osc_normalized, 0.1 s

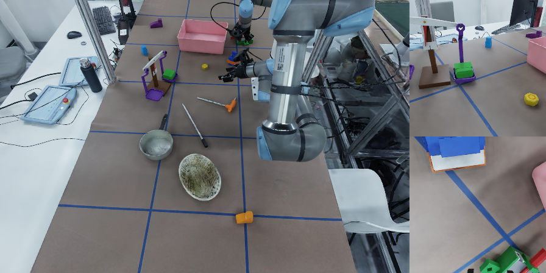R 170 -325 112, -10 -46 -88, 77 -60 23, 40. L 308 74 148, 73 -44 -52, -51 -86 0, 77. Camera 366 1136 1015, 2 -59 -81, -100 -4 0

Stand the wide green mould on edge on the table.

[-0.041, -0.082, -0.012, -0.057, 0.081, 0.241, 0.03, 0.000, 0.000, 0.000, 0.000, 0.000, 0.000, -0.74]
